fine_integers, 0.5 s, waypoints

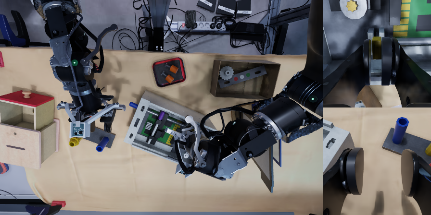R 350 -177 148, 90 -3 -43, -3 -100 2, 38. L 380 78 106, 25 -12 -96, -39 -92 1, 9. Camera 148 1 553, 32 -1 -95, -1 100 -2
34956,-17669,14826,26250,-145,16664,3817,37961,7826,10648,29879,-6102,4243,884

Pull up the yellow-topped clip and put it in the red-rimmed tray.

34942,-17658,14836,26250,-144,16666,3750,37043,7846,15471,29561,-6637,4217,0
